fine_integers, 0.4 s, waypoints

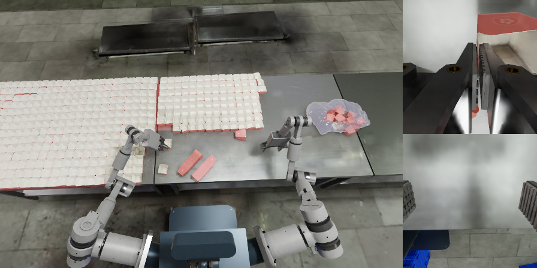R 445 -417 128, -4 -1 -100, -1 -100 1, 81. L 505 208 93, 8 -36 -93, 99 -11 13, 2. Camera 27 0 1256, 43 -1 -90, -4 -100 -1
44476,-41737,12776,31290,-190,-612,8060,50525,20823,9309,21041,18405,-2565,198

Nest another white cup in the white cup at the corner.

44472,-41733,12774,31289,-183,-628,8060,39311,22804,10175,21455,17798,-2531,352
